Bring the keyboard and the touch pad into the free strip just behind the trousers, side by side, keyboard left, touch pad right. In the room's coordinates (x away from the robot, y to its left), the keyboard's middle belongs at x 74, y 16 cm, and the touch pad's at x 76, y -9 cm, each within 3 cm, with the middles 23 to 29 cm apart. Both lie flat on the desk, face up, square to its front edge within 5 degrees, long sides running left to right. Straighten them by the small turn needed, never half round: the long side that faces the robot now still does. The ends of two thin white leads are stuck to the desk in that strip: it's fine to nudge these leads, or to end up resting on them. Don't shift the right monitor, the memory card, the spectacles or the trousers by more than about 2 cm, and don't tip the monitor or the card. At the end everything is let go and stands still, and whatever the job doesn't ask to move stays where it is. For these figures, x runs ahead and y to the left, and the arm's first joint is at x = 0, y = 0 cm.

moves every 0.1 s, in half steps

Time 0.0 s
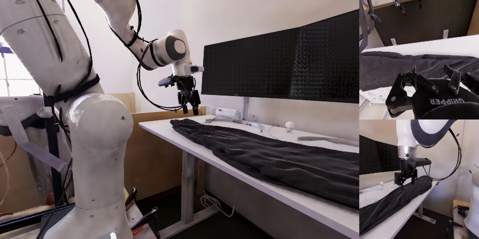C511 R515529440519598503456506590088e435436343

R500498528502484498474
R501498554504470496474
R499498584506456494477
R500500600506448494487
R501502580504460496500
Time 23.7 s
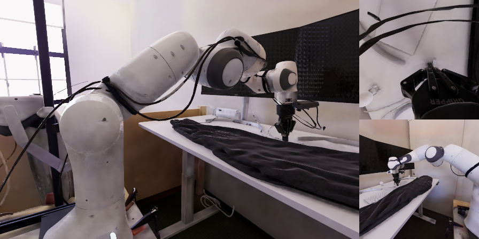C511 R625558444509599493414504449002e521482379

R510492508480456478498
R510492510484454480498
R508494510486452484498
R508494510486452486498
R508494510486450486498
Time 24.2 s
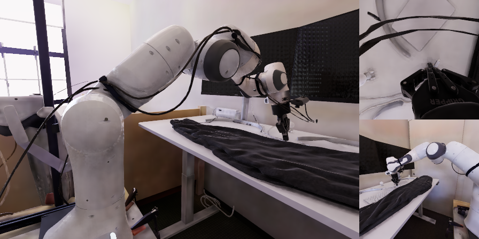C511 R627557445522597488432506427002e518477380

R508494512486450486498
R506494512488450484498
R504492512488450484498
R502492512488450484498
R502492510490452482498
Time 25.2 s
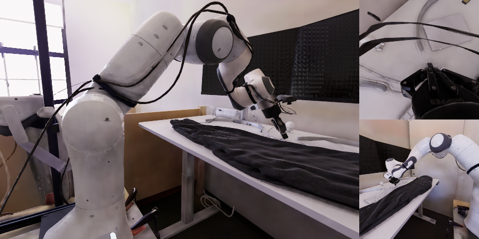C511 R629556449551585491478502402002e512468378

R492490496496514488498
R492490492496532486498
R488490490496544486498
R488490488496552486498
R488490488498556492498
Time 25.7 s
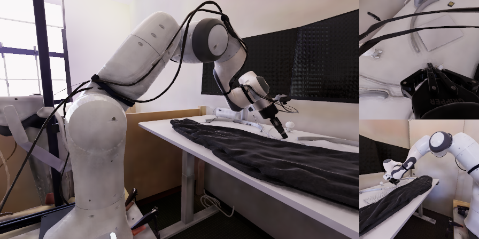C511 R627555448555581481461505408002e510467381

R490494490498558496498
R490494492500558500498
R490496492502560504498
R488496492504560506498
R488498494508560508498
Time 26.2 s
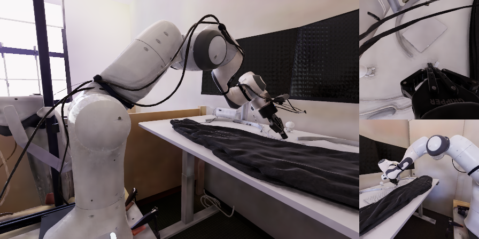C511 R626555445547582467434508426002e511473386

R488498496510560508498
R488498496510560508498
R488498496514558510498
R488500498516556512498
R490498500512540510498
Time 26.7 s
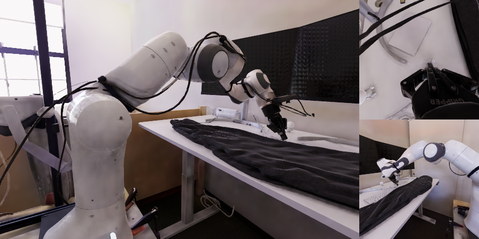C511 R625556444533586462414511449002e513480390

R494496504508526506498
R496494504504516504520
R496494504502512504520
R498494506502510504517
R496494508502508504508
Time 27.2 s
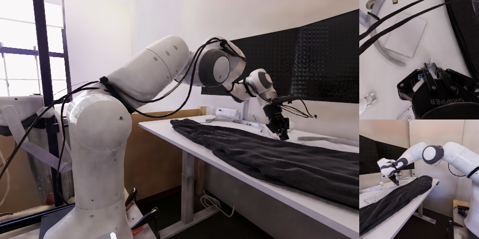C511 R624556443528588461410510457022e514483390

R498492512502506502500
R500488514
R502482514
R504482508
R504488502
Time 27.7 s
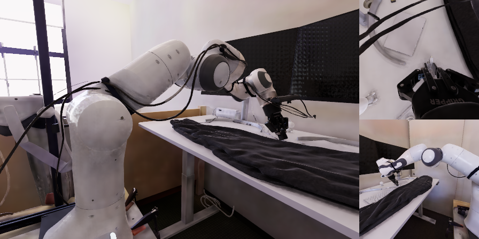C511 R624556444526589461409509460022e515486392

R504494498
R502500496
R500500496512500508540
R498498496522500516540
R500494496532500522540
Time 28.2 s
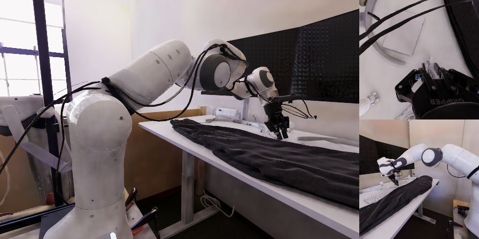C511 R623556445522591466408508462039e516486391

R504486494538498525531
R504482496542496525522
R502480500542494525512
R500480504542494523500
R498480506542494523500
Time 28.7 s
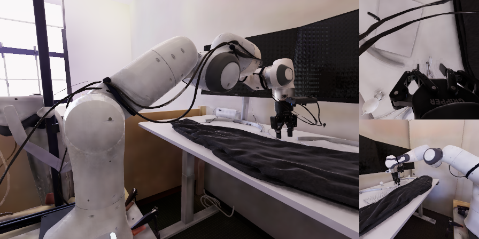C511 R624555443505599489406501466066e520486383

R498484508530494516500
R500486506520494508500
R498492508510494502500
R496494512506492500500
R496496510504492500500
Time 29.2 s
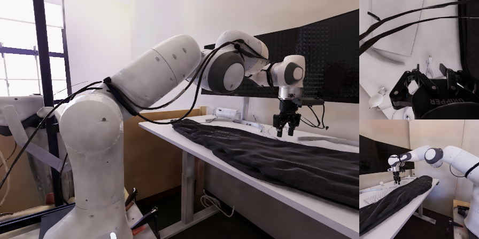C511 R624553443499600499406499465066e522485379

R498496508504494498500
R500496502
hold
R500500494e500492494
R498500494e498492496
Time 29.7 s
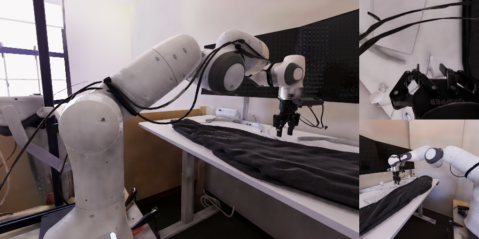C511 R624553444500600501407500463066e522485379

R496498494e498494498
R496496496
R496496498
R498496498
hold
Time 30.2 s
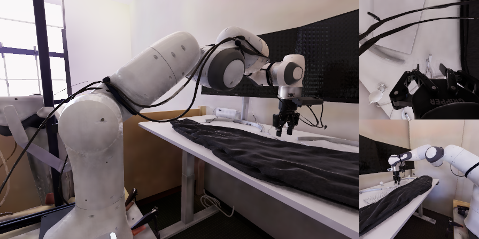C511 R623553444500600501407500463066e522483378

hold
R504502500
R504502500
R504502500
R504502500
R504502500
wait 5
R516500498506516502492
R530498494510530504492
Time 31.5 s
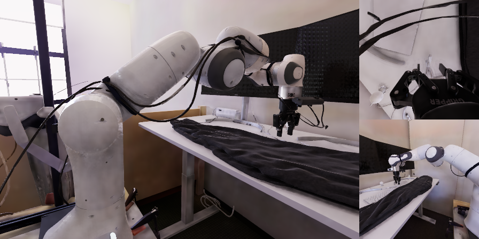C511 R623553443500600500407500464064e522483378

R540494487516542506494
R542492483522548508500
R542492483524552508500
R544488485526552506500
R550486491526552504500
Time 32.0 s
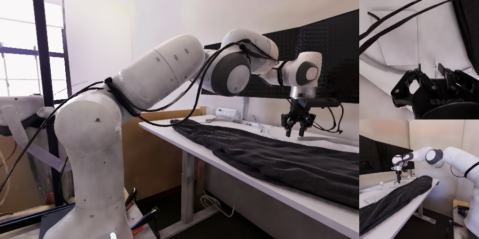C511 R632551438501599511400501497058e525487374

R552486493526552502500
R556486495526552500500
R558488495526552498500
R560488495526552498500
R562488493524550498500
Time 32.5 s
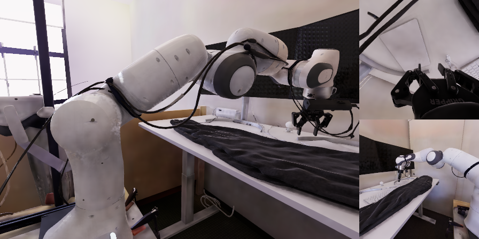C511 R643549435508597523404502527058e527488370

R564490493522550496500
R568490493522552494500
R570490493522552492500
R570490493522552490500
R566492491520550490500
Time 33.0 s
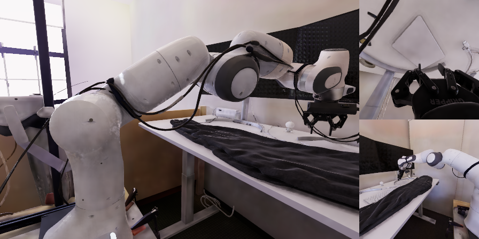C511 R657546432524592530420502560058e528490369

R560494489518550490500
R554498487516550488500
R550500487516552488500
R544502489514552486500
R540504487512552486500
